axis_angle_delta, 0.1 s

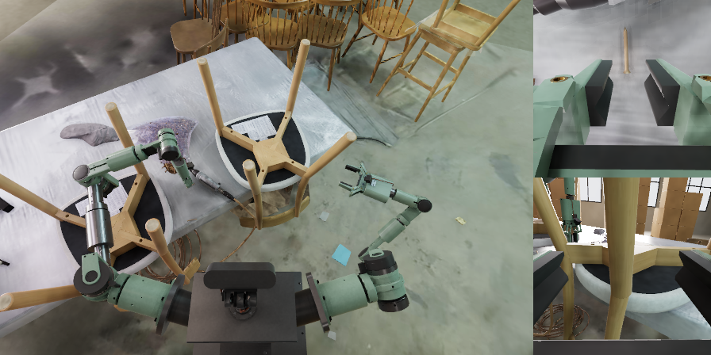R 465 -383 182, 42 91 0, 91 -42 8, 75. L 499 289 52, -1 0 -100, -82 -58 1, 25. Camera -131 -40 1174, 50 -3 -86, -1 -100 2

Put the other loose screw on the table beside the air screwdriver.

right position: 0.0 0.0 0.0; rotation: -0.44 -0.89 -0.10 0.1
left position: 0.1 0.0 -1.0; rotation: -0.07 -0.03 1.00 1.0; gripper: 2.7
